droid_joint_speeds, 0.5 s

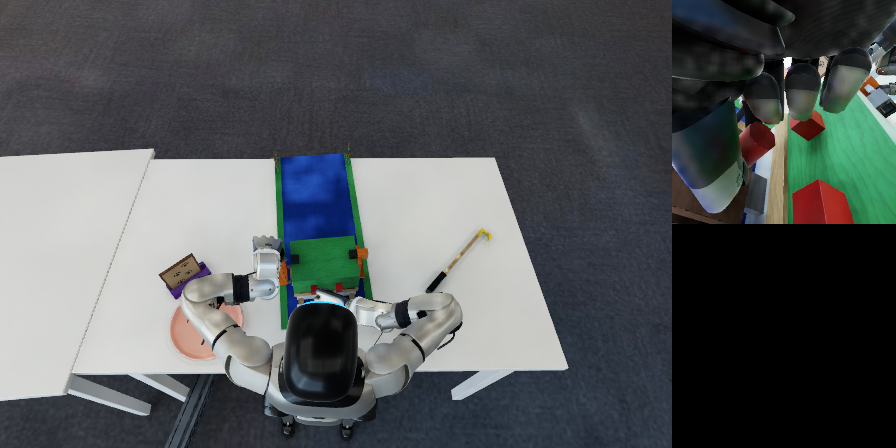R joints -65 -56 114 -31 -76 25 2, 222 -9 68, 56 0 -83, 1 -100 1, 28, tips -12 -78 125, -13 -118 124, -1 -83 78, 13 -85 73, 29 -88 66. L joints -65 59 -78 -32 43 84 -69, 303 138 140, -4 -19 -98, 98 17 -8, 17, tips 22 76 131, 19 105 130, 19 80 82, 32 83 74, 44 86 63. Camera -161 -29 1119, 51 1 -86, 5 -100 2

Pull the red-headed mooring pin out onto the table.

[0.00, 0.00, 0.00, 0.00, 0.01, 0.00, 0.00, 1.00, 0.003, -0.009, -0.003, 0.002, 0.008, -0.002, 0.000, 0.000, 0.000, 0.000, 0.000, 0.000, 0.000, 0.000, 0.000, -0.08, -0.10, -0.11, 0.02, 0.05, 0.12, -0.03, 1.00, 0.000, 0.000, 0.000, 0.000, 0.000, 0.000, 0.000, 0.000, 0.000, 0.000, 0.000, 0.000, 0.000, 0.000, 0.000]
